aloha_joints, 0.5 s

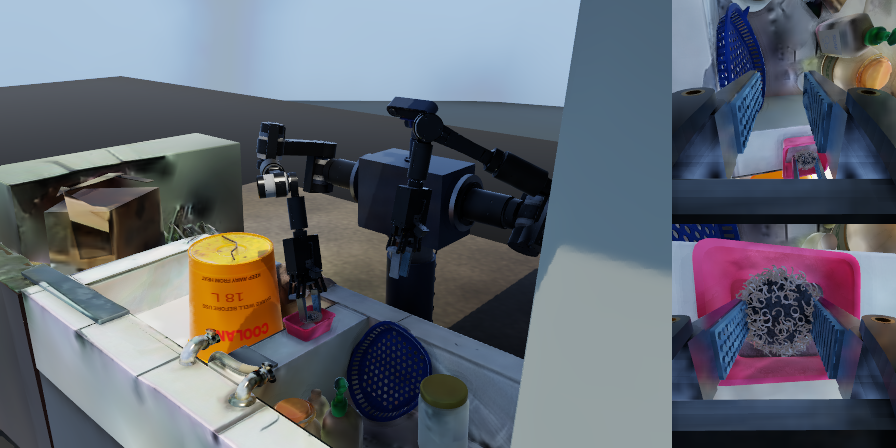R joints 11 88 -54 103 77 -37, 537 26 50, 15 31 -94, 99 -3 15, 41. L joints -41 52 -87 69 -107 38, 445 240 210, 24 0 -97, 97 1 24, 29. Torso joints 54. Base. Camera 1537 1024 818, -70 -63 -34, -67 74 0
[-0.709, 0.903, -1.525, 1.211, -1.868, 0.655, 0.34, 0.191, 1.542, -0.943, 1.792, 1.341, -0.648, 0.49, 0.054, 0.000, 0.000, 0.000]

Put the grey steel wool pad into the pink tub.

[-0.709, 0.903, -1.525, 1.211, -1.868, 0.655, 0.37, 0.142, 1.542, -0.954, 1.750, 1.311, -0.640, 0.67, 0.054, 0.000, 0.000, 0.000]
